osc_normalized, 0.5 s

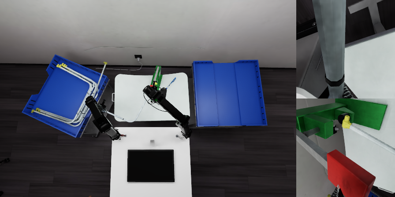R 362 -10 331, 55 7 -83, -83 15 -53, 0. L 221 407 142, -12 -26 -96, 90 -43 0, 13. Camera 6 3 1712, 20 1 -98, -3 -100 -2

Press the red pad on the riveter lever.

[0.000, 0.000, 0.000, 0.000, 0.000, 0.000, 1.00, 0.142, -0.047, -0.010, 0.000, 0.000, 0.000, 1.00]
